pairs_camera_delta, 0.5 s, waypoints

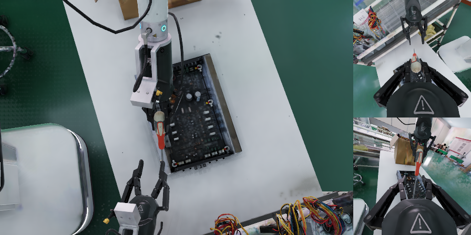R -63 120 1098, 16 -90 40, 95 2 -33, 54. L -40 22 1085, 3 80 60, -95 -16 26, 28. Camera 1354, 0 -17 -99

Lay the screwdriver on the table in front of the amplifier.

R: position x=+8 y=-6 z=-9 rotation rx=+3.7 ry=-3.4 rz=+6.9 grip=+1 | L: position x=+0 y=+0 z=+0 grip=-28
